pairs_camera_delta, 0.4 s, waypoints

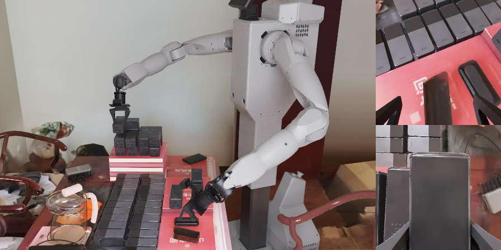R -354 -17 2094, 2 99 -10, -100 2 -1, 54. L -7 334 1526, -63 56 53, 42 -32 85, 78. Camera 996, 0 -94 -34

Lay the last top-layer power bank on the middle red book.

R: position x=+120 y=+35 z=-91 rotation rx=-0.1 ry=+0.0 rz=+0.3 grip=-40 | L: position x=+0 y=+0 z=+0 grip=+1
